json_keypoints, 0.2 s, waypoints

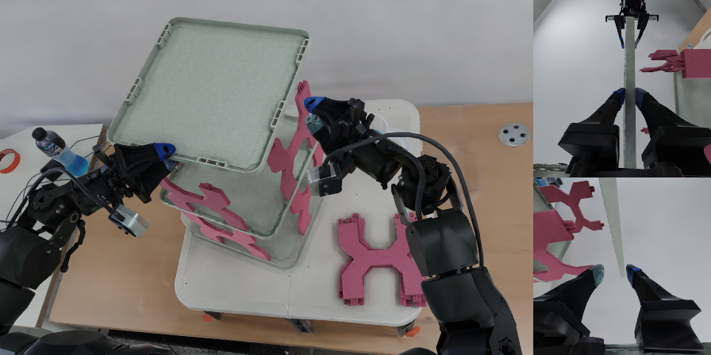R 407 -72 419, 57 82 6, 4 -11 99, 34. L 329 125 431, 52 -86 -3, 0 3 -100, 13. Camera -3 -203 993, 44 27 -86, 14 -96 -23
{"right": {"points": [337.7, -169.6, 411.6, 405.5, -68.8, 392.5, 407.8, -74.5, 445.9]}, "left": {"points": [266.7, 227.8, 434.0, 328.8, 125.6, 413.9, 328.9, 124.6, 447.4]}}

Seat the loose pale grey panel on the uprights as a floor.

{"right": {"points": [344.8, -174.3, 419.3, 412.4, -73.8, 397.7, 413.0, -77.2, 451.9]}, "left": {"points": [266.8, 227.7, 433.9, 328.8, 125.3, 420.6, 328.8, 124.7, 440.6]}}
